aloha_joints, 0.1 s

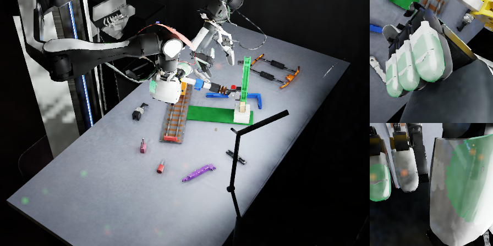R joints 4 -86 78 2 -94 63, 390 21 179, 23 82 -53, 16 50 85, 56, tips 32 112 74, 34 32 81, 22 75 8, 38 73 -4, 53 71 -16. L joints 6 -57 75 -43 82 -154, 430 187 141, 39 25 -89, -59 -67 -44, 67, tips 23 -119 81, 24 -27 85, 19 -74 16, 36 -73 4, 52 -73 -7. Camera 999 -866 1044, -40 59 -70, 83 56 0
[0.099, -0.991, 1.300, -0.750, 1.431, -2.683, 0.70, 0.023, -0.119, 0.081, 0.024, -0.027, 0.085, 0.019, -0.074, 0.016, 0.036, -0.073, 0.004, 0.052, -0.073, -0.007, 0.061, -1.505, 1.361, 0.042, -1.632, 1.093, 0.59, 0.032, 0.112, 0.074, 0.034, 0.032, 0.081, 0.022, 0.075, 0.008, 0.038, 0.073, -0.004, 0.053, 0.071, -0.016]

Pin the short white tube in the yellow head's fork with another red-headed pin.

[0.143, -0.974, 1.316, -0.824, 1.440, -2.696, 0.32, 0.026, -0.107, 0.080, 0.026, -0.038, 0.083, 0.019, -0.074, 0.016, 0.036, -0.073, 0.004, 0.052, -0.073, -0.007, 0.028, -1.429, 1.317, -0.026, -1.549, 1.011, 0.35, 0.033, 0.105, 0.074, 0.035, 0.038, 0.080, 0.022, 0.075, 0.008, 0.038, 0.073, -0.004, 0.053, 0.071, -0.016]
